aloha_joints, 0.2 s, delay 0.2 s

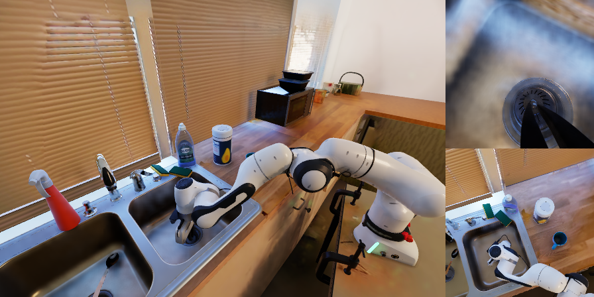R joints 19 72 14 -55 -15 128 61, 698 338 40, 3 0 -100, 30 -95 1, 12. Camera 250 736 855, 48 -73 -49, -84 -54 -1
[0.329, 1.258, 0.239, -0.964, -0.263, 2.232, 1.070, 0.15]

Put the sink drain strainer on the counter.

[0.298, 1.096, 0.254, -1.111, -0.251, 2.218, 1.071, 0.00]
